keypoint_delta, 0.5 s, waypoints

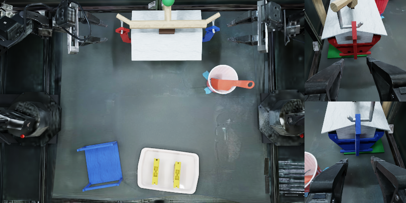R 233 738 270, -90 44 1, 2 0 100, 37. L -172 729 270, 90 43 2, 1 2 -100, 37. Camera 900, -2 100 7, 100 2 0

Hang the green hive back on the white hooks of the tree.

R501495500500500494499499503 L499501498499501493500501502
